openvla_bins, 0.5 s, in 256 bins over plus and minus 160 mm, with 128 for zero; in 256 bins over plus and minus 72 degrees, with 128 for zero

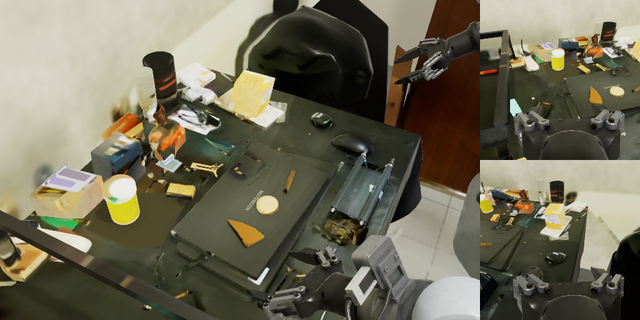R 368 -206 1097, -78 31 54, 22 -67 71, 90. L 45 166 689, -58 0 81, 71 -48 51, 90. Camera 771, 0 -72 -70

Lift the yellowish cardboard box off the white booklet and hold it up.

63 132 129 129 132 134 255 128 128 128 128 128 128 255
